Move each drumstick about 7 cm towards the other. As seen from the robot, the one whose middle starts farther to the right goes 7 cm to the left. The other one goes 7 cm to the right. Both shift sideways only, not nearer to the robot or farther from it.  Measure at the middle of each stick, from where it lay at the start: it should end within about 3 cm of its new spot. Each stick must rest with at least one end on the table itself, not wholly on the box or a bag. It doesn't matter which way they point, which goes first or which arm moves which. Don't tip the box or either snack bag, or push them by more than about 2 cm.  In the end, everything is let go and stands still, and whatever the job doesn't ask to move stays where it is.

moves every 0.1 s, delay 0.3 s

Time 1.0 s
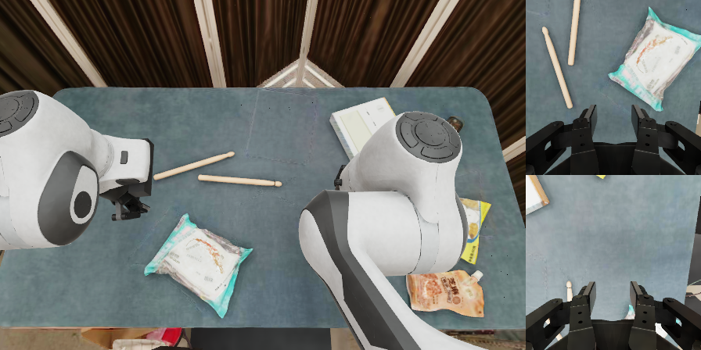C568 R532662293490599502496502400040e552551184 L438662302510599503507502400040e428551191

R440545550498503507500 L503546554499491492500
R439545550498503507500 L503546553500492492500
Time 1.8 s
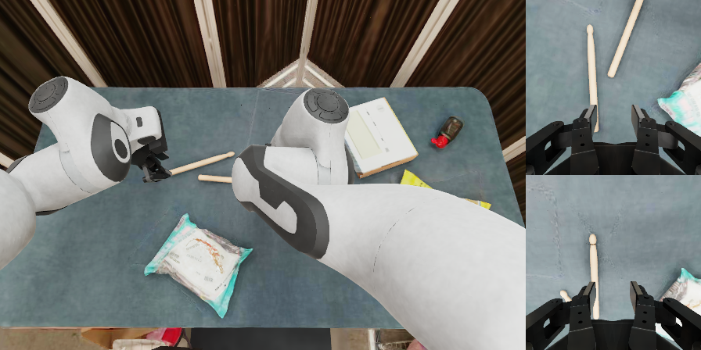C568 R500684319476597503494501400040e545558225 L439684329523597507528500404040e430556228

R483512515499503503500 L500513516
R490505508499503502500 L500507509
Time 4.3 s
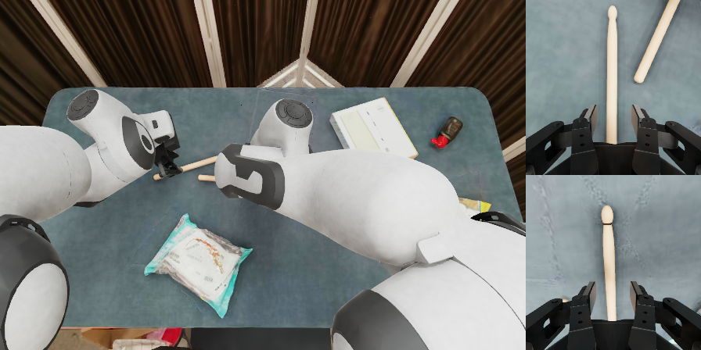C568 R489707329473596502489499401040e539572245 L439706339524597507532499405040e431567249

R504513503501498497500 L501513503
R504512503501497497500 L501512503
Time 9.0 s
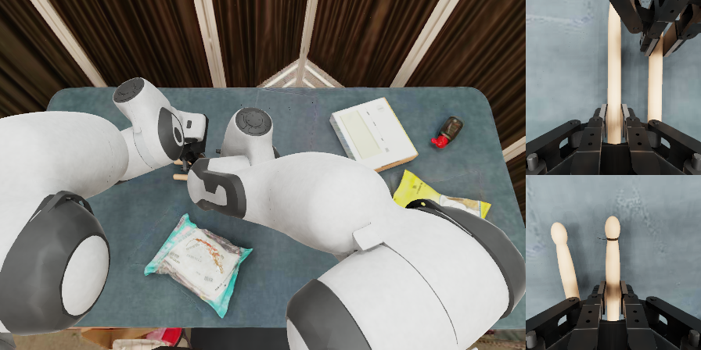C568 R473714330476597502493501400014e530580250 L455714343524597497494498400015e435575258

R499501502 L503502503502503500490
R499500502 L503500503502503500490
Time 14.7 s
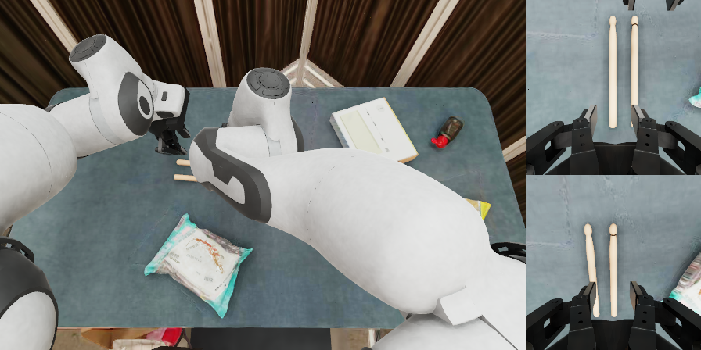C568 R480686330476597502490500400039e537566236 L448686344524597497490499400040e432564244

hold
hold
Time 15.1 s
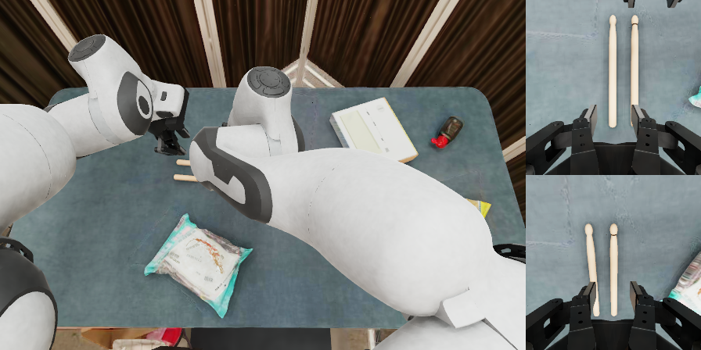C568 R480685330476597502491500400039e537565236 L448686344524597497490499400040e432564244

hold
hold
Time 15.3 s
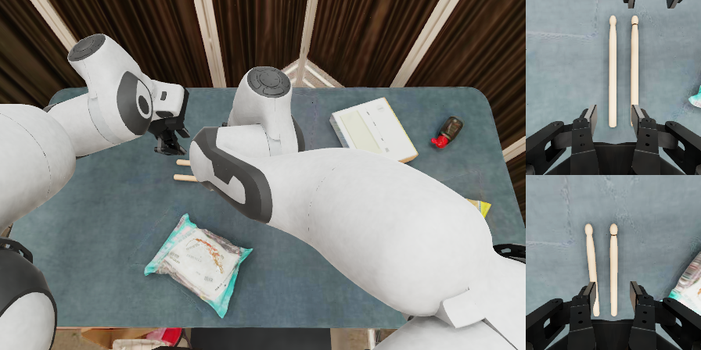C568 R480685330476597502491500400039e537565236 L448686344524597497490499400040e432564244

hold
hold
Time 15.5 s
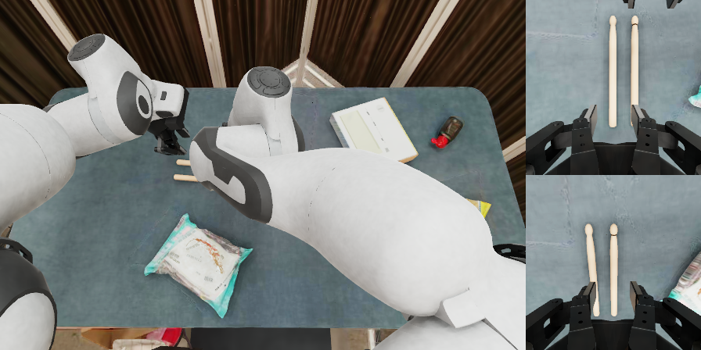C568 R480685330476597502491500400039e537565236 L448686344524597497490499400040e432564244

hold
hold
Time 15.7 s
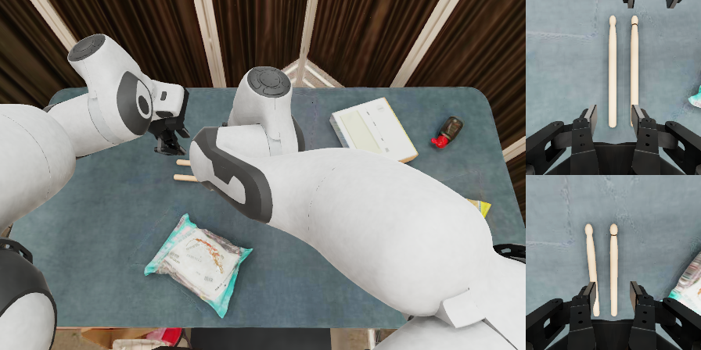C568 R480685330476597502491500400039e537565236 L448686344524597497490499400040e432564244

hold
hold
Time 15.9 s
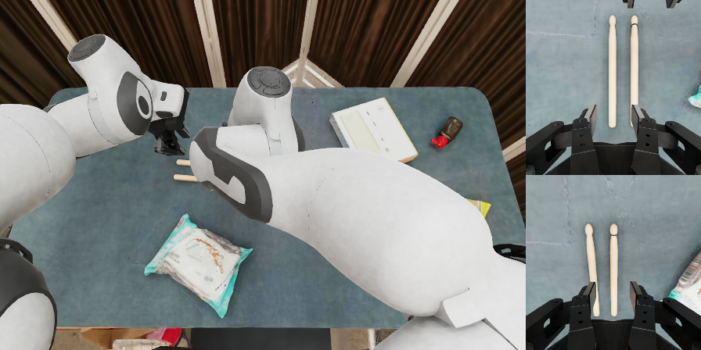C568 R480685330476597502491500400039e537565236 L448686344524597497490499400040e432564244

hold
hold
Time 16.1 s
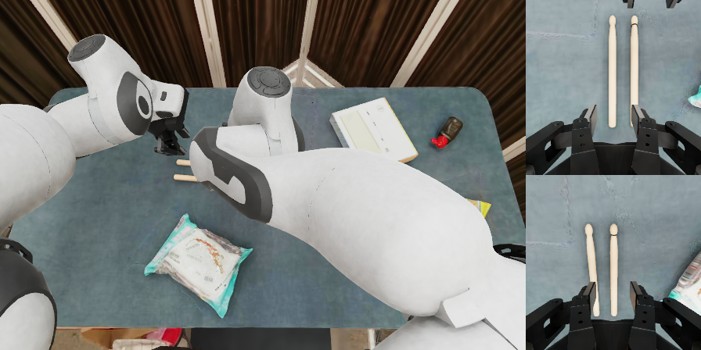C568 R480685330476597502491500400039e537565236 L448686344524597497490499400040e432564244

done
